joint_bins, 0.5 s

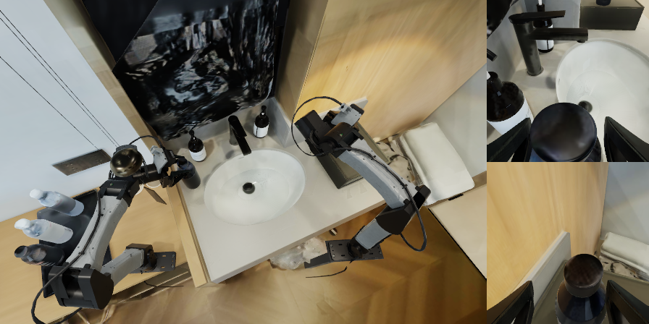R joints 38 97 105 -74 75 69, 364 -322 262, 68 -70 -24, -73 -69 -5, 60. L joints -7 64 53 -25 52 30, 282 230 155, 39 -84 -37, -91 -42 1, 59. Camera -102 46 889, 46 -3 -89, -6 -100 0

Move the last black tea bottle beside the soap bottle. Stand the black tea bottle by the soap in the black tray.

113 107 81 207 122 75 155 129 129 129 126 129 130 157
